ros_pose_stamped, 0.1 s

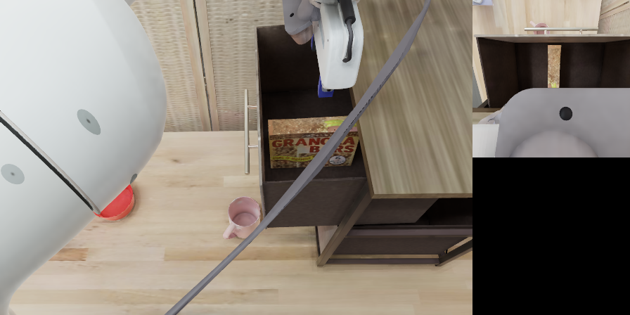R 371 -348 525, 0 -5 -100, 100 2 0, 79. Camera -1 -251 889, 51 5 -86, 2 -100 -4
pose: {position: {x: 0.3710, y: -0.3484, z: 0.5249}, orientation: {x: 0.701, y: 0.713, z: -0.018, w: 0.016}}
gripper: {position: 0.0790}

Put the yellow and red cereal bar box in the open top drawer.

finished: true
